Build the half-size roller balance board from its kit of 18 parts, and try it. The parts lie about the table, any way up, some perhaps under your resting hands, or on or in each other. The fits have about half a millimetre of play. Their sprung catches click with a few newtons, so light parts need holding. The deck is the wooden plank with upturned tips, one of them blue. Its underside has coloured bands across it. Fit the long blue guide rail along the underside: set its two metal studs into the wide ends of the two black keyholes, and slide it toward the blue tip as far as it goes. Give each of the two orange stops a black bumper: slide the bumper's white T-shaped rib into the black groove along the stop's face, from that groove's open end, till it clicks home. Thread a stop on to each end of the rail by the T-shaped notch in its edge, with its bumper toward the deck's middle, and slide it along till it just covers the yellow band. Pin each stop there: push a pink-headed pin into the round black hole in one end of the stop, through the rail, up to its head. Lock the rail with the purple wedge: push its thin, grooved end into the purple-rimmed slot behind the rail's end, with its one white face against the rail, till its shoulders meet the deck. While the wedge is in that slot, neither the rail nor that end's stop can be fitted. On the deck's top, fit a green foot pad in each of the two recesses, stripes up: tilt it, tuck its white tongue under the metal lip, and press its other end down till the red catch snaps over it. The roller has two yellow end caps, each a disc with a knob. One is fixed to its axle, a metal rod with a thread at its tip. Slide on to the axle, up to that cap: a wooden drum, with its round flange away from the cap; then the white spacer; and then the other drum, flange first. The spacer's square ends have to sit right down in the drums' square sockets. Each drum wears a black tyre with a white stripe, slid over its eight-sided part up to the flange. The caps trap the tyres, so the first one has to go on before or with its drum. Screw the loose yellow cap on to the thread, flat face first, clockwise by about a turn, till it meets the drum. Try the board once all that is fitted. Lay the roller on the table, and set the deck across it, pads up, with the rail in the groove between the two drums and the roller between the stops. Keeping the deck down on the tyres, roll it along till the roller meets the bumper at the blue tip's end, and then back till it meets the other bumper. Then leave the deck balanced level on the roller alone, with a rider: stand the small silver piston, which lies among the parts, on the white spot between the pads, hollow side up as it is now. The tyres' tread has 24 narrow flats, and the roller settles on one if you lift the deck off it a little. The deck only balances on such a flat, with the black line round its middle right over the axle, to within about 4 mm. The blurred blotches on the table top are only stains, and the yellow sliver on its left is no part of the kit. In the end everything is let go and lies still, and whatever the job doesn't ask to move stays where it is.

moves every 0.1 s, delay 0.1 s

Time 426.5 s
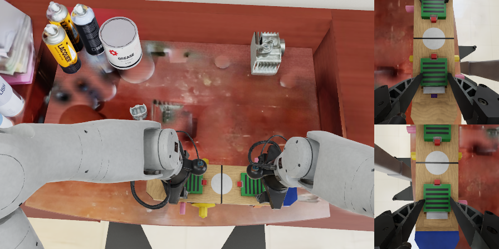C567 R547718301476597502504499600060e580589256 L505718303526596498496500400060e442594279

R502500498 L502503500
R502500498 L502503500
R502500498 L501502500
R501500498 L500502500
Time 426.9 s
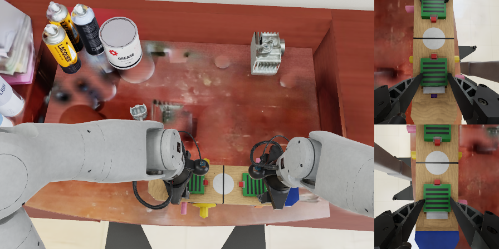C567 R548718301476597502504499600060e580589256 L506718303526597498496500400060e442594279

L500503500
L500503500
L500502500
L500502500
L500503500
L500503500
L500502500
L500502500
L500502500
L500502500
L500502500
L500502500
R494501499 L494502500
R488500499 L488502500
R484500500 L483502500
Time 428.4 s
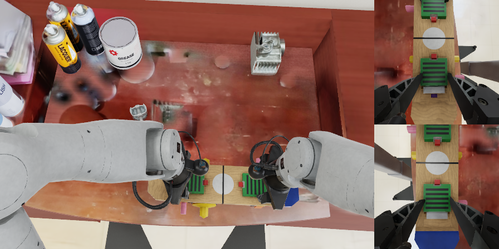C567 R547718301476597502504500600060e580589256 L505718303526596498495500400060e442594279

R483501500 L483503500
R483501500 L483503500
R488501500 L488502500
R488501500 L488502500
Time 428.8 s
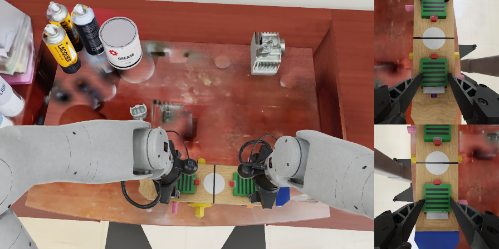C567 R541718301476597501504500600060e577589258 L498718303526596498495500400060e437593277

R486501500 L486502500
R484501500 L484502500
R484501500 L484502500
R485501500 L485502500
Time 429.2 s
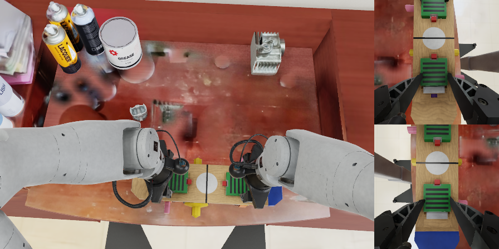C567 R536718301476597501504500600060e576589260 L493718304526596498495500400060e434593276

R488501500 L488502500
R489501500 L489502500
R489501500 L489502500
R490502500 L490502500
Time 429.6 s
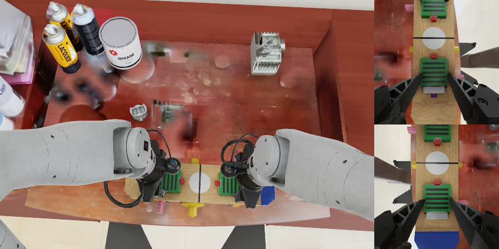C567 R532718302476597501504500600060e574589261 L490718304526596498495500400060e432592275

R491502500 L491502500
R492501500 L492502500
R493501500 L493502500
R493501500 L493502500
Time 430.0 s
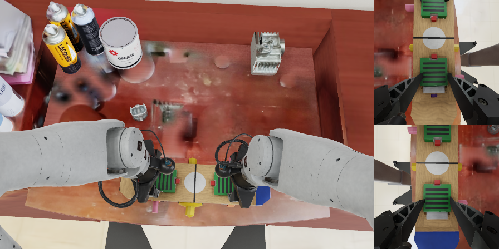C567 R529718302476597501504500600060e572589262 L486718304526596498495500400060e430592273

R493501500 L493502500
R493501500 L493502500
R494502500 L494502500
R495502500 L495502500
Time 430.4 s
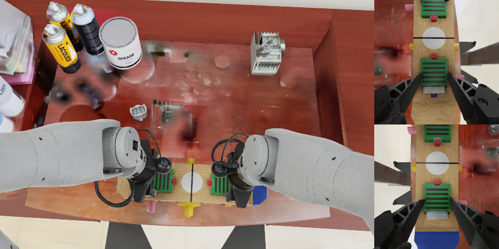C567 R527718302476597502504500600060e572589262 L485718304526597498495500400060e429592273

R495502500 L495502500
R495502500 L495502500
R496501500 L496502500
R496501500 L496502500
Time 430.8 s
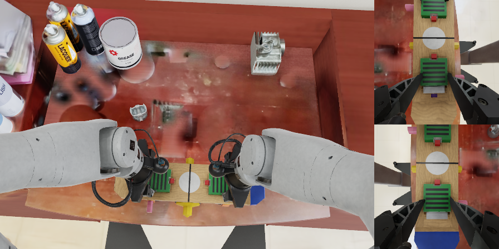C567 R526718302475597502504499600060e571590263 L483718304526597498495500400060e428592272

R496502500 L496502500
R497498500 L497499500
R499495500 L499495500
R499496501 L499496500
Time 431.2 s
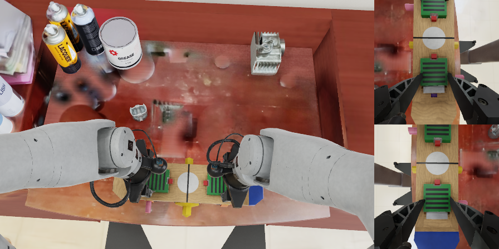C567 R525717301475597501504500600060e571589263 L482718303526597498495499400060e428592272

R499498504 L499498503
R499499504 L500499503
R499499504 L500500503
R499499504 L499500503
R500499504 L499500503
R500499504 L500500503
R499499503 L500500503
R499499503 L499500503
R500499503 L500500503
R500499504 L500500503
R500499504 L500500503
R500499503 L500500503
R500500503 L500500503
R500501503 L500501503
R499502503 L499502502
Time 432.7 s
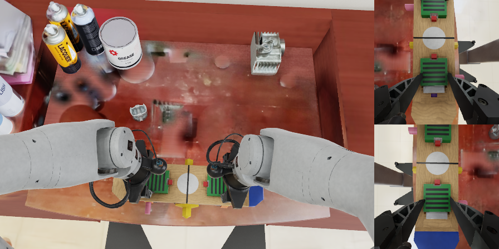C567 R525717301476597500504500600060e571589263 L482717303526597498495499400060e428591271

R499502503 L499503501
R499503503 L500503501
R499502503 L500502501
R500501502
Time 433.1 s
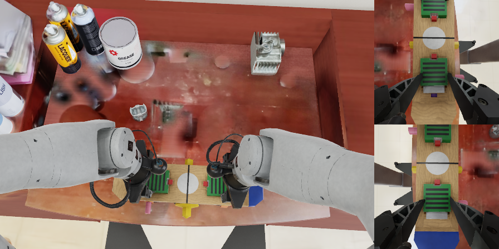C567 R525718301476597501504501600060e571589263 L482718303526597498495499400060e428592272

R500500502
R499500503
R499501503
R500500502
R500500502
R499500503
R499501502
R500501502
R500500503
R499500503
R499500502
R500501502
R500500503501501500514 L499501501501500500514
R499500503501501500512 L499501501501500500511
R500501502501500500509 L500500501500500500509
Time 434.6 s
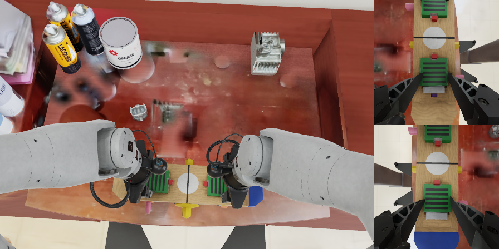C567 R525718301475597501504500600065e571590263 L482718304526597499495500400065e428592272

R500501502
R500500502 L499501498
R501500502 L499501498
R501495502 L499495498
R500489503 L499489498
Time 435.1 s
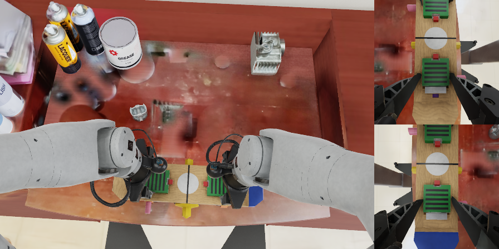C567 R525717301475597501504500600070e571589263 L482717304526597499495500400070e428592272

R500485503 L499485499
R500484504 L499485499
R500490503 L500490499
R500490503 L500490498
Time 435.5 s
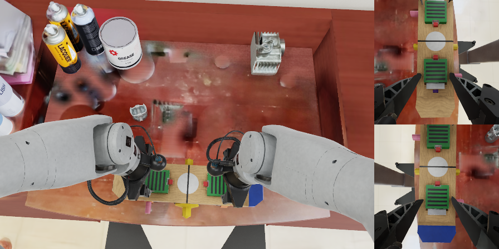C567 R525712301476597501504500600070e571587259 L482712304526597499495500400070e427589268

R500487502 L499487498
R500485504 L499485499
R500485504 L500485499
R500489504 L500490499
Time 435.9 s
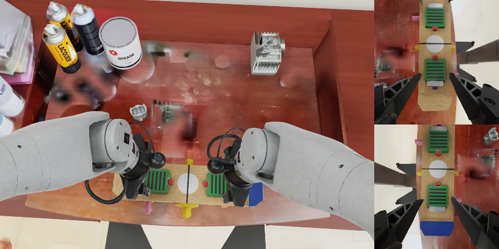C567 R525707301476597500504501600070e571585255 L482707304526597498495500400070e426588265

R500495504 L500496500
R500498504
R500499503
R500499503 L499500498
R500499503 L499500498
R500499504
R500499503
R500500503
R500500502
R500500502
R500500502
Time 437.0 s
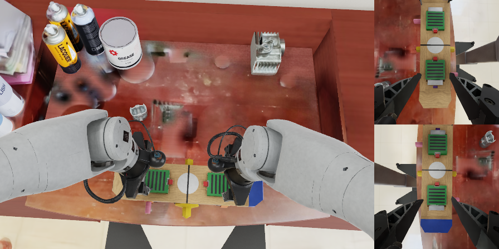C567 R525705301476597501504500600070e571584254 L482705304526597499495500400070e426587263

R500500502
R500500502
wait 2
L499501504501501501500e501500502
L495505515504504502500e506501507
L490509530507508504500e512503514
L484514543509512507500e518505521
L481517551511516509500e523508526
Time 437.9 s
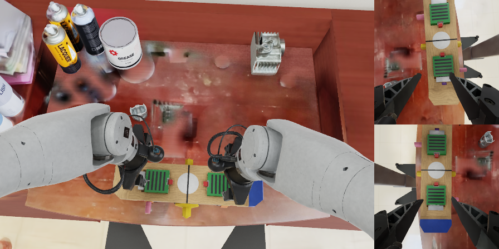C567 R525705302476597501504500600070e571584254 L480708313522597504486507401070e430588266

L479520555511519512500e526512529
L478522555510523514500e529515531
L481524553509526514500e531519531
L483524548507527515500e531522530
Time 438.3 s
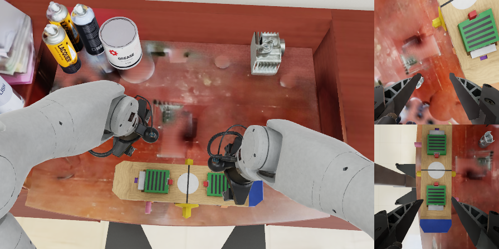C567 R525705302476597501504500600070e571584254 L471716338507598517449518416070e442594278

L487524543504528516500e531524528
L491522537502527515500e529525525
L494520531501524514500e526524520
L497517524500520512500e522521515
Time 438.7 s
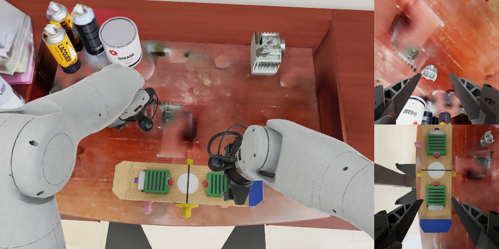C567 R525705302476597501504500600070e571584254 L466724354493597522418507443070e453602287

L500513516500516509500e517517511
L501509509500510505500e510510506
L501504504500504502500e504505503
L501501502
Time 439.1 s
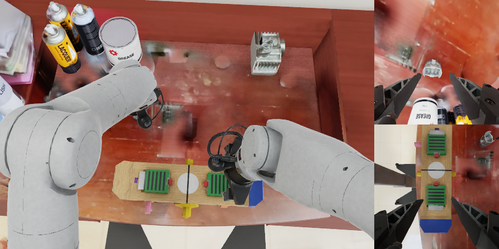C567 R525705302476597501504500600070e571584254 L466727359488597523410500456070e458607290

hold
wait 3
L501506502500506499496
L500510504500511499500
L497510502499508500500
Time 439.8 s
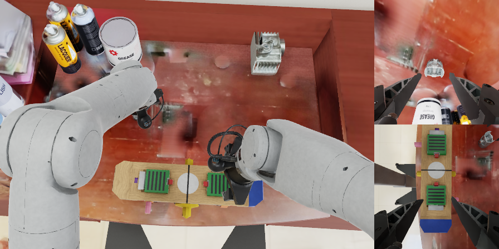C567 R525705302476597501504500600070e571584254 L467729360491596525406500465067e458608291

L497509502499504500500
L499509503500503500500
L498510502
L498509502500501500500
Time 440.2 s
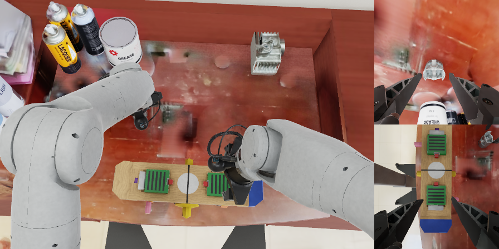C567 R525705302476597501504500600070e571584254 L466733361492597525405500469067e458611293

L499508502500502500500
L499507502
L499505501
L499504501
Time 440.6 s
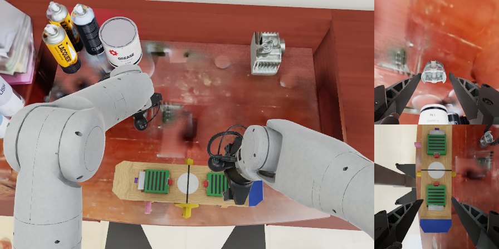C567 R525705302476597501504500600070e571584254 L466735362492597525404500471067e458613294

L499502501500500500460
L499501500500500500460
L500500500500500500460
L499500500500500500460
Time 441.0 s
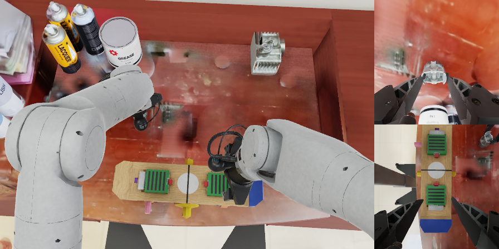C567 R525705302476597501504500600070e571584254 L466736362492597525404500471050e458613294

L499500500500500500460
L499500500500500500460
L500494500
L500488500
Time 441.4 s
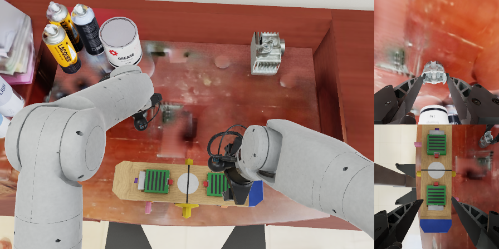C567 R525705302476597501504500600070e571584254 L466736362492597525404500471050e458613294

L499484501
L500486500
L500492500
L500497500
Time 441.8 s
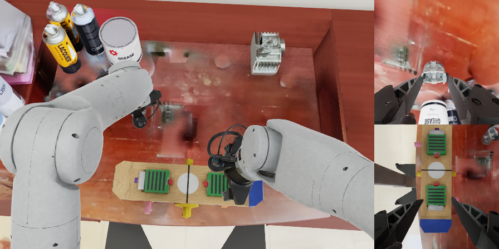C567 R525705302476597501504500600070e571584254 L466731362492596525404500471050e457610292

hold
hold
R507500506e503501500
R526499520501501501500e508503500
R553500532502501500500e515506500
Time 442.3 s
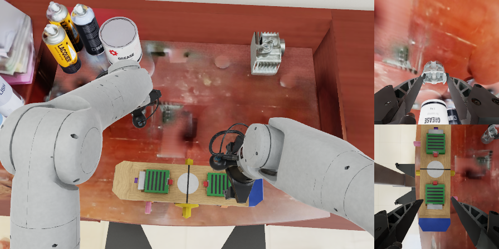C567 R527705304475597502504499600070e573585254 L466731362492596525404500471050e457610292

R578502532502501497500e519507499
R590505522500502494500e519508499
R585506510498502493500e516508499
R558505502497501495500e511505500
